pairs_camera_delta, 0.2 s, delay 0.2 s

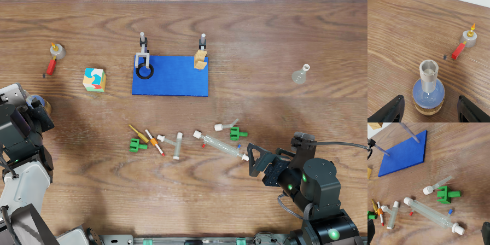R 194 67 783, -38 -55 75, 83 16 53, 92. L -391 -41 827, -37 -56 74, 90 -41 14, 47. Camera 906, 1 -32 -95

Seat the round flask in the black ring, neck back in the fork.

R: position x=-20 y=+0 z=-6 rotation rx=-7.6 ry=-12.3 rz=+3.4 | L: position x=-2 y=-5 z=-4 rotation rx=+0.4 ry=-0.8 rz=+0.4 grip=-1
